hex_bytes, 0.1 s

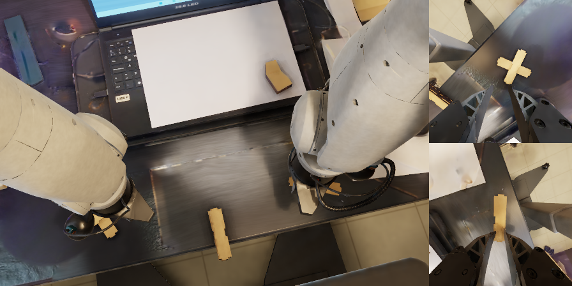R 150 754 184, 0 100 0, -20 0 -98, 20. L -156 761 144, 0 100 1, -87 0 50, 35. Camera 817, 0 95 32, 100 0 0

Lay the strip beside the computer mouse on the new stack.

7BC8317FA80380C86AD3481281F8077FC80484D8EB
